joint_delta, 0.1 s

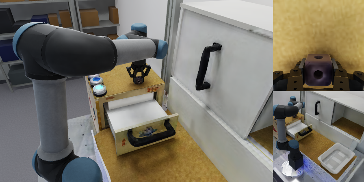R joints -143 -78 93 -105 -90 -42, 373 449 244, 0 0 -100, 98 -18 0, 32. Camera 40 -358 768, 30 77 -57, 93 -37 0

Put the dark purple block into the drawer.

R498495498508500498468
